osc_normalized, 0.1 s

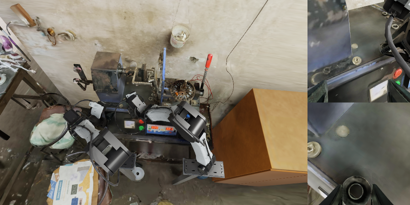R 312 174 354, 54 39 -74, 60 -80 2, 32. L 229 299 439, 80 -37 -47, -42 -91 1, 65. Camera -150 33 1266, 48 2 -88, 8 -100 2

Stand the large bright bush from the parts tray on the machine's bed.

[0.010, 0.006, -0.016, 0.000, 0.000, 0.000, 0.45, 0.000, 0.000, 0.000, 0.000, 0.000, 0.000, -0.31]
